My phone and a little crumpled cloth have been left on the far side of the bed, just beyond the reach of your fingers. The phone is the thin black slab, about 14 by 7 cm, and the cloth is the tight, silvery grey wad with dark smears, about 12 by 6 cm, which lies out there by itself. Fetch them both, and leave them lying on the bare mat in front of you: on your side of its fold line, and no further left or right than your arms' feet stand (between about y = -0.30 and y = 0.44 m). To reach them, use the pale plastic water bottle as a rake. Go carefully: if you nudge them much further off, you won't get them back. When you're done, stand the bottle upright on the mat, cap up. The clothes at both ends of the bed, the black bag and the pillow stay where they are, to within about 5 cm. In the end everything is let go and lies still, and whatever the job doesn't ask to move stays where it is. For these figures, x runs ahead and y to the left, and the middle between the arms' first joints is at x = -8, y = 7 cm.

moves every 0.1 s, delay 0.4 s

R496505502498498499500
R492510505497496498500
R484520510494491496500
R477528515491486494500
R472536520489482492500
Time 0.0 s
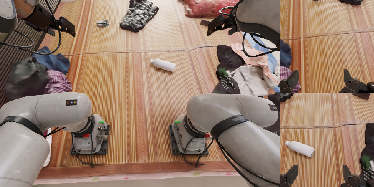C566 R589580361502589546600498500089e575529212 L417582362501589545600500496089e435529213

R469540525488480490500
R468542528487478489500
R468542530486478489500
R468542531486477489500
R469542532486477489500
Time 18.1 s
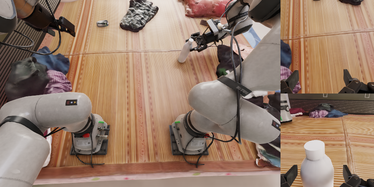C566 R586638409409540486484500599090e609538332 L417582362501589545600500496089e435529213

R499488491499511472500
R500490491499512473500
R501490492499512473500
R502490492499512473500
R502490493499512473500
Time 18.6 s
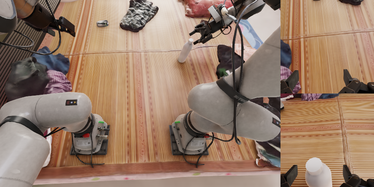C566 R587628411423563491492505600090e599523323 L417582362501589545600500496089e435529213

R502489494500512473500
R502489494500512474500
R502488495500512474500
R503488496500512474500
R503488497501511476500
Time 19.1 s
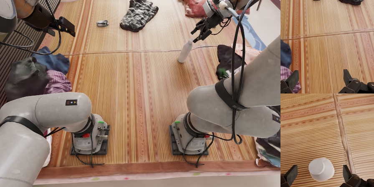C566 R588625410446584496508509599090e588512313 L417582362501589545600500496089e435529213

R502489498502510478500
R501490499502508483500
R500492499503506487500
R500493500503505491500
R500494501503503492500
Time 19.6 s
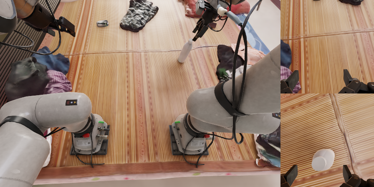C566 R590622409477597498526508596090e581507304 L417582362501589545600500496089e435529213

R500494502503503493500
R499494502504502494500
R497494503504502494500
R497493502504502494500
R497493502503502494500
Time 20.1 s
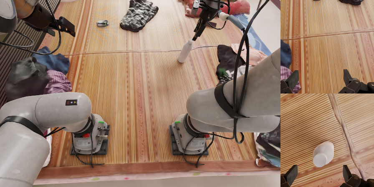C566 R590621408491600497534506594090e578506302 L417582362501589545600500496089e435529213

R496493502503502494500
R496494502504501495500
R496494502504500496500
R496494502504500497500
R496494502504499498500
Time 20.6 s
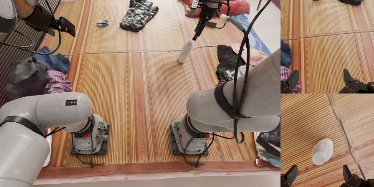C566 R591620409496600497537504593090e578506301 L417582362501589545600500496089e435529213

R496494502504499498500
R496495501503499499500
R497497500
R499498499
hold
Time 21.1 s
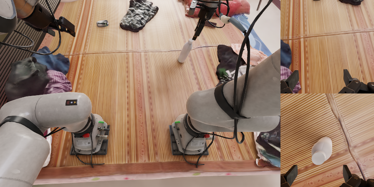C566 R591620409499600497538503593090e577505301 L417582362501589545600500496089e435529213

hold
hold
R501501501
R501501502
R501501502
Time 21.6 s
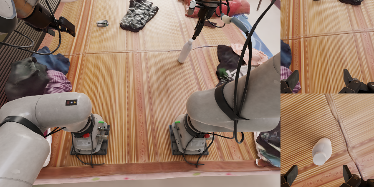C566 R590618409500600500537500593090e577505299 L417582362501589545600500496089e435529213

R501501502
R501501502
R501501502
R499509500500500500461
R497515498500500500461
R497516498500500500465
R497518498500500500475
R496517499500500500486
R496516499
R496515500
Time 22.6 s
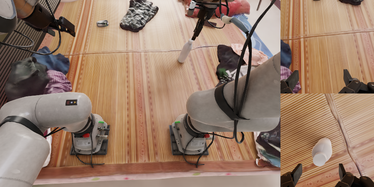C566 R590620408500600500537500593070e577505299 L417582362501589545600500496089e435529213

R496512500
R497511501
R497511501
R497512501
R497510501
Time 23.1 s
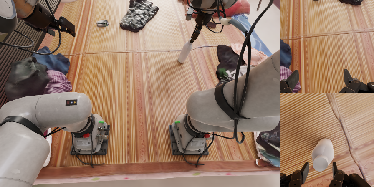C566 R590625408500600500537500593051e577505301 L417582362501589545600500496089e435529213

R497507501
R498505501
R498503501
R498502500
R498501500
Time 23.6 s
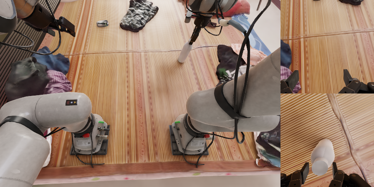C566 R589629408500600500537500593051e577506302 L417582362501589545600500496089e435529213

hold
hold
hold
hold
R501500500500500500460
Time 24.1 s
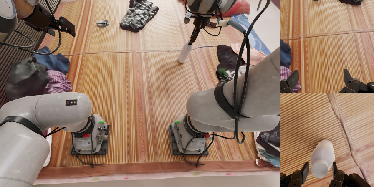C566 R589629408500600500537500593051e577506303 L417582362501589545600500496089e435529213

R501500500500500500460
R501500500500500500460
R501500500500500500460
R501500500500500500461
R501500500500500500461
hold
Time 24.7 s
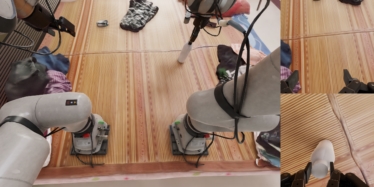C566 R589629408500600500537500593040e577506303 L417582362501589545600500496089e435529213

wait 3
R500491500
R500482500501500499490
R506466504504501498490
R512451508506501497490
R530452521513501495490
R546460530518501493490
R559474537521501491490
R564487539522501491490
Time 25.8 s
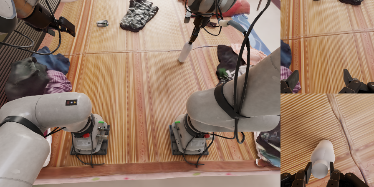C566 R589628409501600502537498593040e577506302 L417582362501589545600500496089e435529213

R565494540522500490490
R564498543523500490490
R564499545523499490490
R564498547523500490490
R565497548523500490490
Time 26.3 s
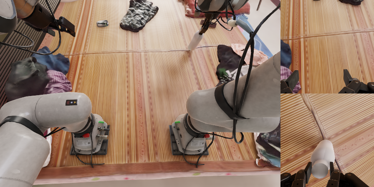C566 R607618421511596525538473588040e579505300 L417582362501589545600500496089e435529213

R565496550523500490490
R562494550521501491490
R559494549520501491490
R551493545517501492490
R544492541515500493490
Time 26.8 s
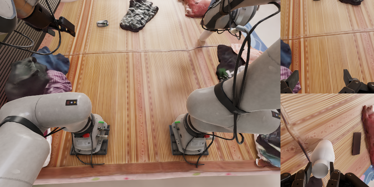C566 R631620435522583551533444576040e585510310 L417582362501589545600500496089e435529213

R535490534512500494490
R529488528510500495490
R521486521507500496490
R515485515505500497490
R511485512504500498490
